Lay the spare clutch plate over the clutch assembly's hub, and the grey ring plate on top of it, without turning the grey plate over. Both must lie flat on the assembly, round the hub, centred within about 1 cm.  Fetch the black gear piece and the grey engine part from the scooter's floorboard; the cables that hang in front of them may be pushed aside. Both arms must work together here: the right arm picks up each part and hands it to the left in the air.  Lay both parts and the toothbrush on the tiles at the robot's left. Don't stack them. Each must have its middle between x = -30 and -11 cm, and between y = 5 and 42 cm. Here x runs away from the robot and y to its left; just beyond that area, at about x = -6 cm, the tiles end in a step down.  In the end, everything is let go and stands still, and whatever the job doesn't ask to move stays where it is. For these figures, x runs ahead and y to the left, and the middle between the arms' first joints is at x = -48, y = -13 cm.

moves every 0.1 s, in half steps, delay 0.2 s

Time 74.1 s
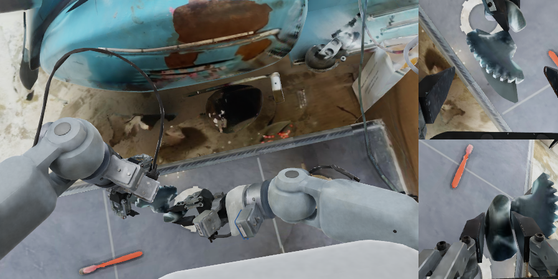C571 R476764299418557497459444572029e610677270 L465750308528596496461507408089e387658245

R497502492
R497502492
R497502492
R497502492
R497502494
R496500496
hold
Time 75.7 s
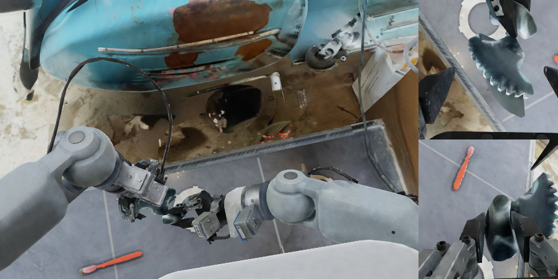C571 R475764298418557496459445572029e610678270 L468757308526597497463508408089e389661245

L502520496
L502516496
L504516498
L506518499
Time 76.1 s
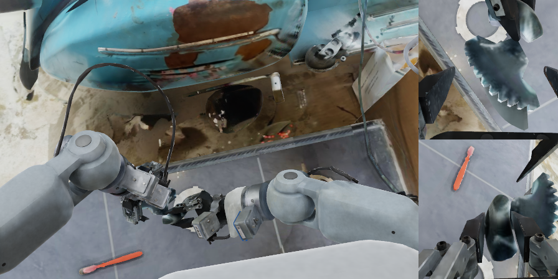C571 R475764298418557496459445572029e610678270 L469761307526597497463507407089e391663246

L504514498
L504514498
L502516498
L502514496
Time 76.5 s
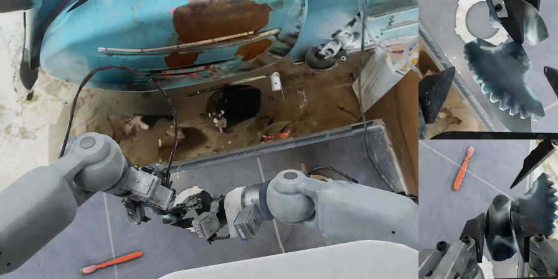C571 R475764298418557496459445572029e610678270 L470764307526597497463508407089e392664246

L502508498500500502460
L502504498500500502460
L502502498500500500460
L500502498500500500460
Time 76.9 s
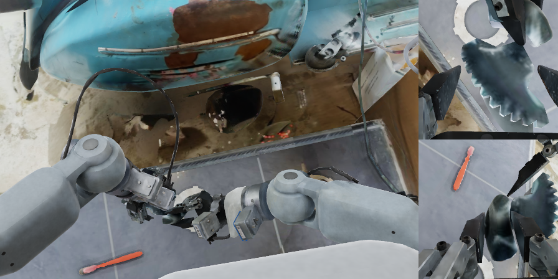C571 R475764298418557496459445572029e610678270 L470766307526597497463507407074e393665246

L500502498500500500460
L500502498500500500460
hold
hold
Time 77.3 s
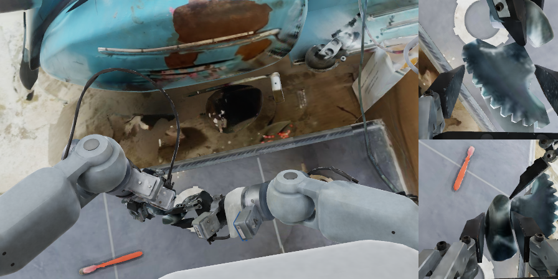C571 R475765297418557496458445572029e610678270 L470766307526597498463508407071e393665246

hold
hold
L500500500500500500514
L500500500500500500511
L500500500500500500509
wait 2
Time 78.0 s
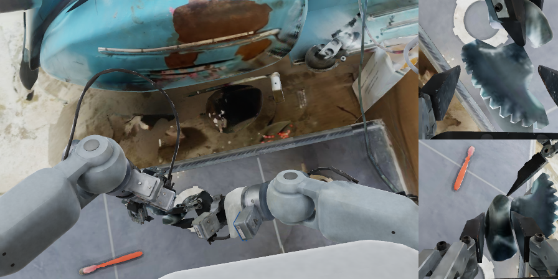C571 R475765297418557496458445572029e610678270 L470766307526597497463507407080e393665246

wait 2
L504504500
L506508499
L510510497
L510510497
L506506499
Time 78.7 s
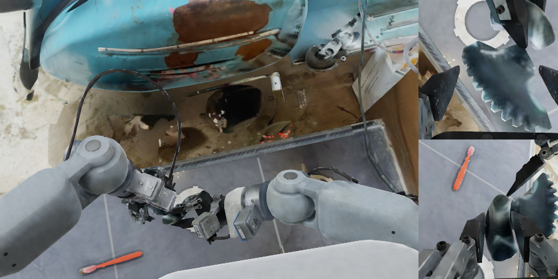C571 R475765298418557496458445572029e610678270 L471767307526597498463508408080e393666246

L502504498
L500502498500500500460
L502502498500500500460
L500502498500500500460
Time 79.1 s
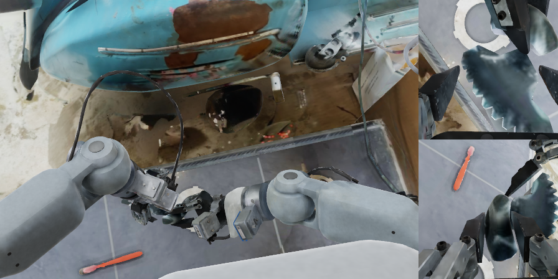C571 R475765298418557496458445572029e610678270 L472768307526597498463508407077e394666246

L500502498500500500460
L500500498498500500460
hold
hold
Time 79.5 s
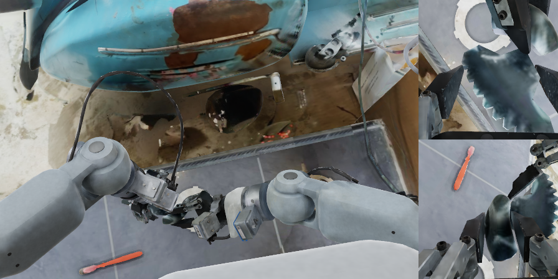C571 R475765297418557496458445572029e610678270 L472768307526597498463508407073e394667246

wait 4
R500500500500500500515
R500500500500500500515
R500500500500500500513
R506508499 L504498500
R506508497 L504498502
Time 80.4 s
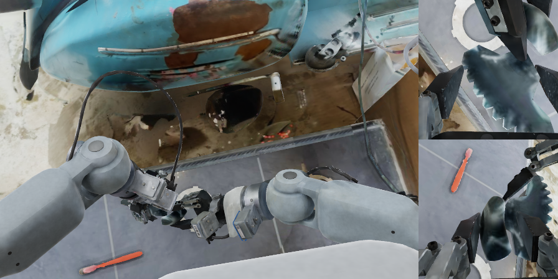C571 R474763298417556496459444572041e610678270 L471768307525597497463507407073e394667247

R506508497 L504498502
R506508497 L504498502
R506508497 L504498502
R506508497 L504498502
R524494499
R542480501
R540480502498504498500 L478504498500490496490
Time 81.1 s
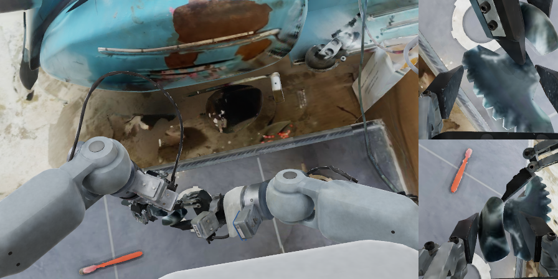C571 R475763298417556496459444572043e611677269 L472768307525597497463507407073e394667246

R526486499496508500500 L454508495497482492490
R517502496488518497500 L433514491495478491490
R512514499485528494500 L434514497497476492490
R506520497482532496500 L436512493495476489490
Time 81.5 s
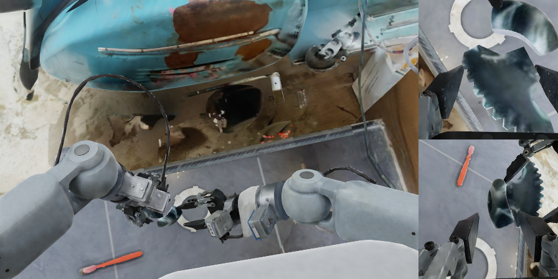C571 R483761298418557499462447576043e616674267 L467769306530595498471507405073e391665242

R505524494482532496500 L436512493495476489490
R502528496483532494500 L434514497497476492490
R498524496482532496500 L436514495497478492490
R498524496482530496500 L436514493495478491490
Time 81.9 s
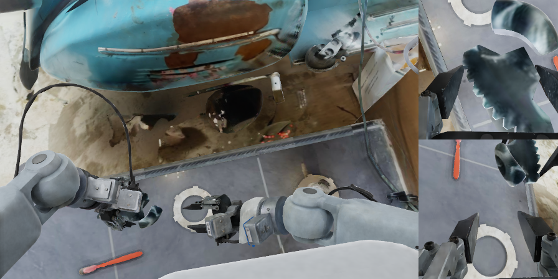C571 R485766298422562510479459589043e617675261 L455771304538592501488506401073e386661234

R500526496483530494500 L434514493495476491490
R500526500483532494500e479524455 L432514495495476491490
R498526498482532496500e477526451 L432514493495476491490
R500528498480534496496 L432512495497476492490e497496470
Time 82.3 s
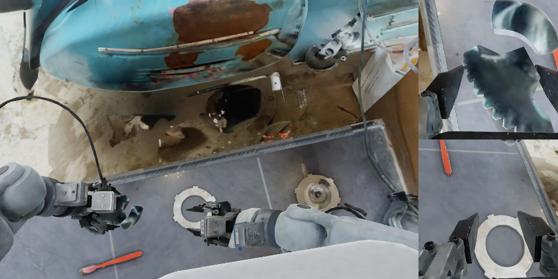C571 R486772298428567519499471596043e614679254 L444773303545589505504503400073e384658228

R504530498481532494500 L432514493497478492490e499498472
R504530498483532494500 L435514491495476489490
R504530498483532494500 L433514491495476489490
R504530496483532494500 L428514492495476491490
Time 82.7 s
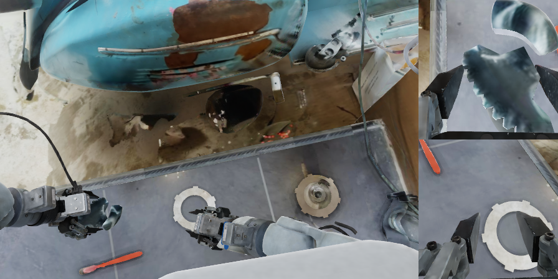C571 R486778298436572526521484596040e609684245 L433775302551586510520500402073e383656223

R504530500483532494500 L430514492495476491490
R502530498483532494500 L430512492495478491490
R504530498483532494500 L431514490495478491490
R502520498488520497500 L432514493495476491490
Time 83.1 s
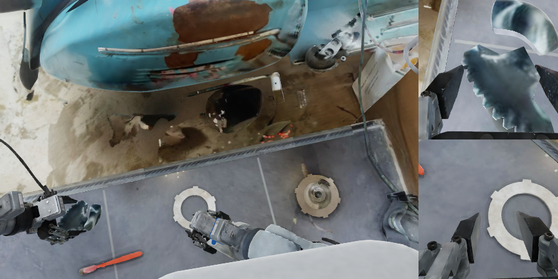C571 R487784298446579530543495590040e602688238 L421778300555582516536494407073e383656221

R502508500496506500500 L435514491495476491490
R504502502 L435514491495476491490
L435514491495476491490
L445518492497480492490
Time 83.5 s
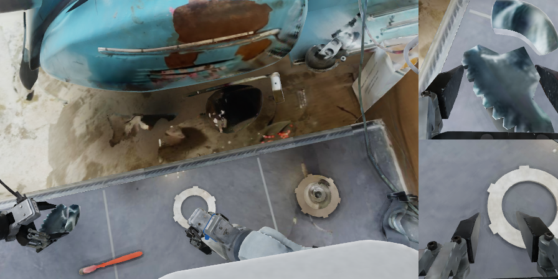C571 R487787298451582531553500585040e597690234 L408780299558578524551487415073e384658220

L454520495497484494490
L472512499498490498490
Re507498513 L482512502
Re508498515 L488518503
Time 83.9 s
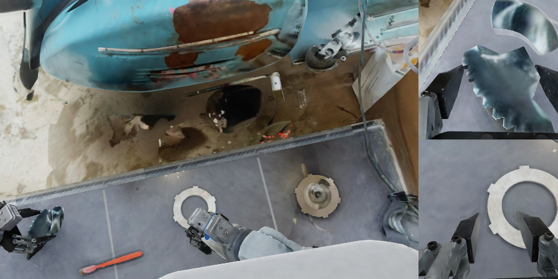C571 R487787298451582531553500585040e597690234 L401784297559575528559483421073e386662222

L490516499
L490512499
L492512499
L496514498
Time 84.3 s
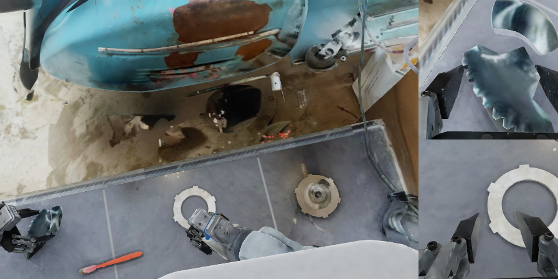C571 R487787298451582531553500585040e598690235 L400787298559575529560483422073e388664224

L496514498
L494514497
L492514497
Re506498515 L494508497
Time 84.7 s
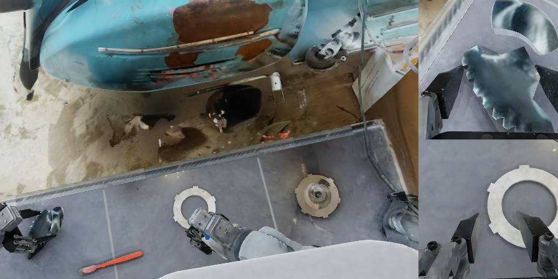C571 R487787298451582531553500585040e598690236 L400790298559575529560483422073e390666226

Re506498515 L494502499
L494502497
L494502497
L496500498
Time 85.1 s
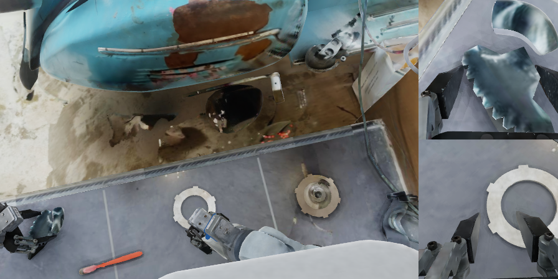C571 R487787298451582531553500585040e599690237 L400791298559575529560483422073e391667227

L496500498
L494500497
L494502497
L494502497
L496500498
L496500496
L496500496
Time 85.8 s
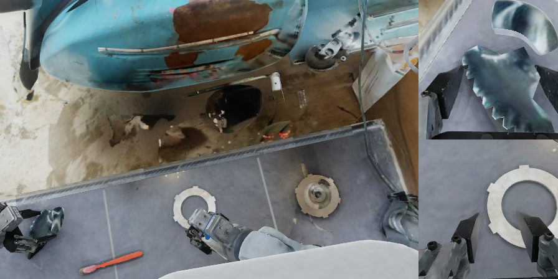C571 R487787298451582531553500585040e599690237 L400791298559575529560483422073e391668227

L496500496
L494500495
L494500497
L494500495
L494500497
L494500497
L494500495
L494500497
L494500497
L494500497
L494500497
L494500497
L496500498
L496500498
L496500498
L496500498
R492510501 L498498498500500500517
R486522502 L498498498500500500517
R481526506 L496498498500500500515
R485528508 L498498498498500500505
R487522509 L487482493
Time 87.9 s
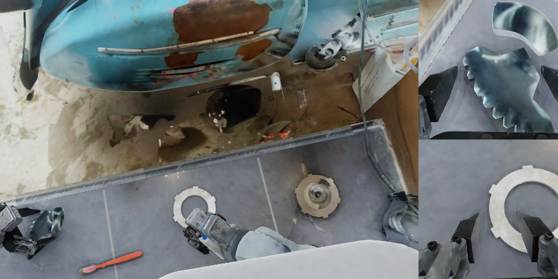C571 R485790298451582531553500585040e597691238 L399790298559575529560483422086e390667227

R491518505 L473466487
R496508504500500500460 L470460485
R500504500500500500460 L477460485
R504504498500500498472e506498515 L487460491
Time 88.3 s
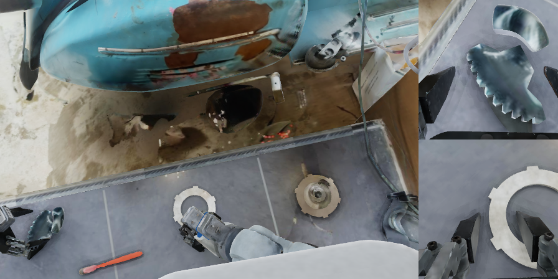C571 R483793300451581531553500585034e593692240 L396786297559575529560483422089e388664225

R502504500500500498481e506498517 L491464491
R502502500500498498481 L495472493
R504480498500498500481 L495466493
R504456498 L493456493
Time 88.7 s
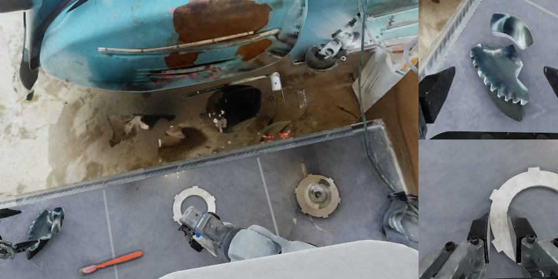C571 R482793300451581531553500585019e594692241 L393778295559575529560483422089e384658220

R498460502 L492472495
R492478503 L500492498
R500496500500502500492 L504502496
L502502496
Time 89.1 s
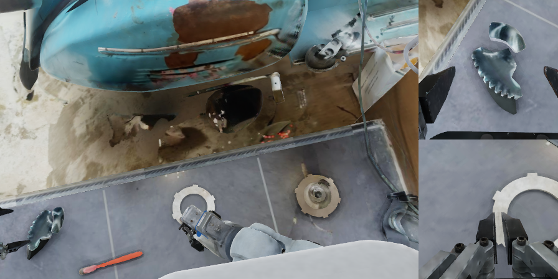C571 R482788299450581531553500585000e596691241 L391772294559575529560483422089e381653217

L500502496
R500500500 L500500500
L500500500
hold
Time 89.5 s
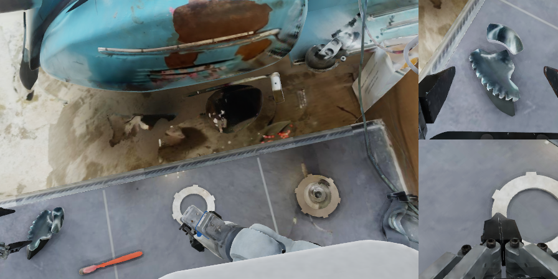C571 R483788299451582531553500585000e596691241 L392772294559575528559483421089e381653217

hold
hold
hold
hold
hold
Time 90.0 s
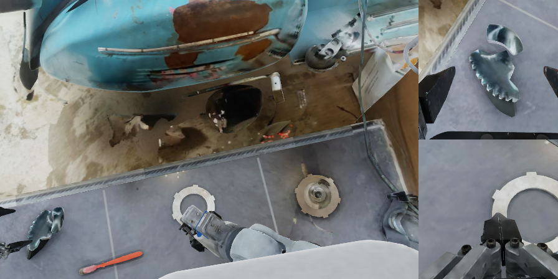C571 R483788299451582531553500585000e596691241 L392771294559575528560483422089e381653217

hold
R498506504500500500534
R497512506500500498534
R497516508500498498527
R497514506500498498509
R500510504
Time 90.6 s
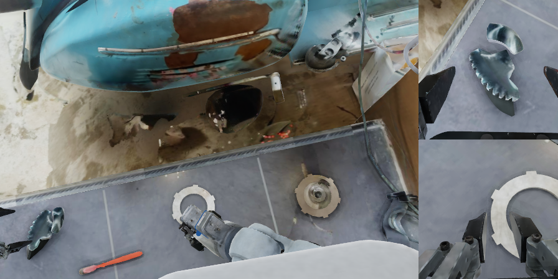C571 R483790300451582531553500585032e595692241 L392772294559575528560483422089e381653217

R498508500
R498510500e500500516
R498514500e500500518
R502514502
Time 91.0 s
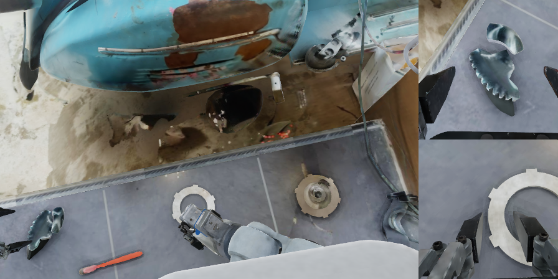C571 R482792300452582531553500585034e594692242 L392772294559575528560483422089e381653217

R504510500
R500504500
R502504498
R502504498
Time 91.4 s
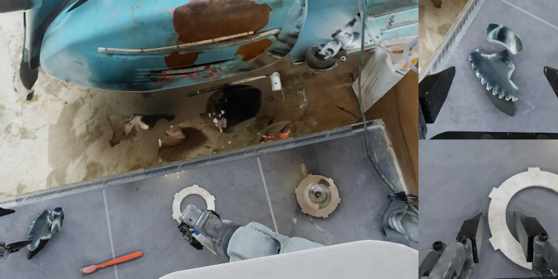C571 R482793301451582531553499585034e594692244 L392772294559575528560483422089e381653217

R502504498
R502504498
R502504498
R504504496
R504504496
R502504498500500500466
R502504498500500500466
R504504498500500500478
R504502498500500500481
R504502498498500498481
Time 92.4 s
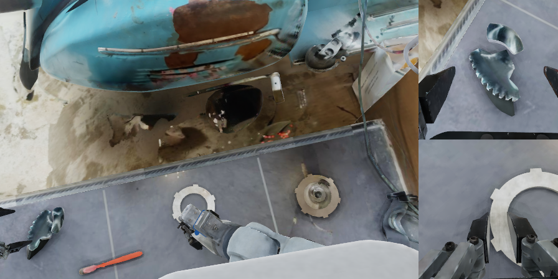C571 R482793301451581531553500585020e593692244 L392772294559575528560483422089e381653217

R504502498498500498481
R504502498
R504500498
R504492498
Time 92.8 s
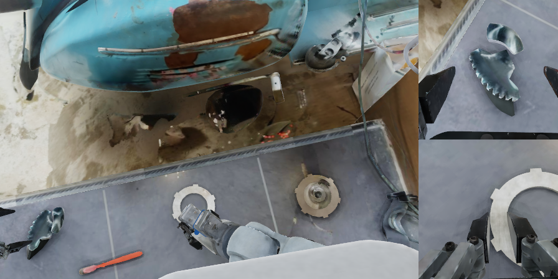C571 R482793301451582531553500585020e593692245 L392772294559575528560483422089e381653217

R504484498
R500468500
R496456504
R494468503e515494510
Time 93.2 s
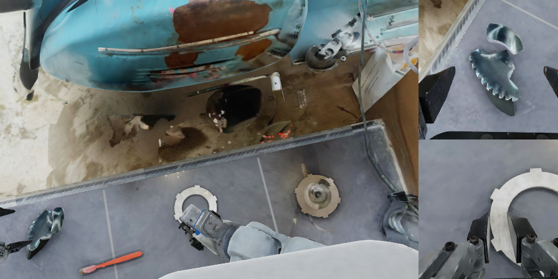C571 R483792300452583530553500585020e594692244 L392772294559575528560483422089e381653217

R496484504e509496511
R498492504
R498494504
R498494502
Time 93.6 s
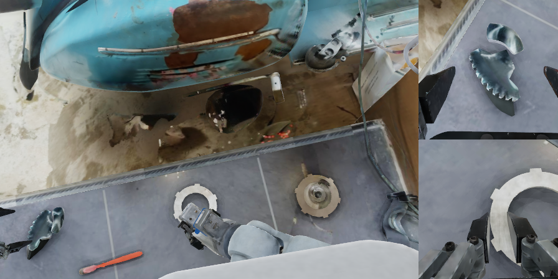C571 R483788300452583530553500585020e596691245 L392772294559575528560483422089e381653217

R498494502
R496494502
R496494502
R496494502
R496494502
R496494502
R498496502
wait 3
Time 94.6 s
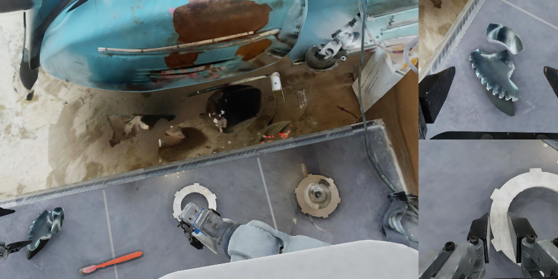C571 R482788300452582530553500585020e597691245 L392772294559575528560483422089e381653217

R524496505
R546492507
R557492508
R554490506
R554490506
R553490508
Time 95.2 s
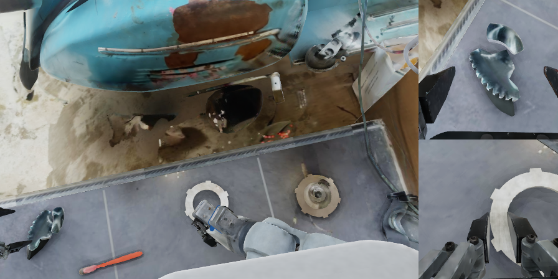C571 R491786302452582531553499585020e604687245 L392772294559575528560483422089e381653217

R553492508e545470511
R553492508e543468511
R555496508502506500490
R554494506500510500490
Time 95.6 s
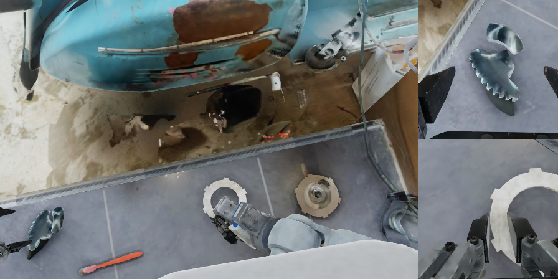C571 R502785303452582530553500585020e612682246 L392772294559575528560483422089e381653217

R556498502498512500490
R555498510500514500490
R557500508500514500490
R558500506500512500490
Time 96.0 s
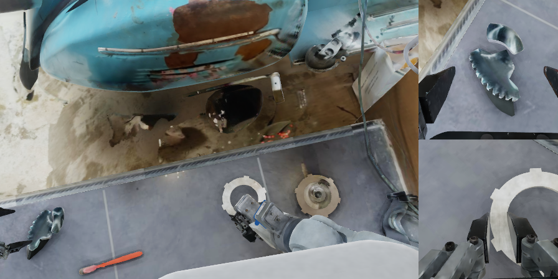C571 R514784305454582534559500581020e619677244 L392772294559575528560483422089e381653217

R557500508500512500490
R557500508500512500490
R558502506500514500490
R558502506500514498490
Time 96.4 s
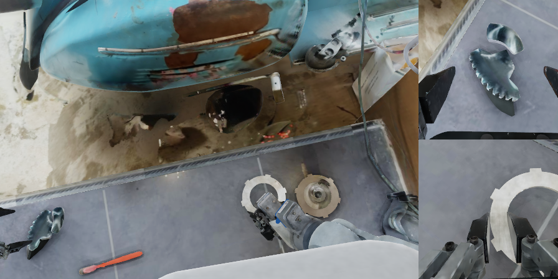C571 R525784307457582538566500575020e624672241 L392772294559575528560483422089e381653217

R558500506500512498490
R557500508500512500490
R559500509500512500490
R560502507500514500490
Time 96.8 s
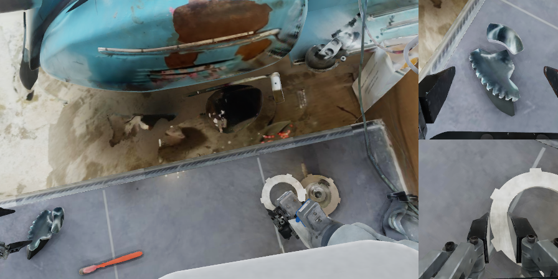C571 R536783308461582542573500569020e628668238 L392772294559575528560483422089e381653217

R538504504500508498490
R534504502498506498490
R538502504500508500490
R540502506500508500490
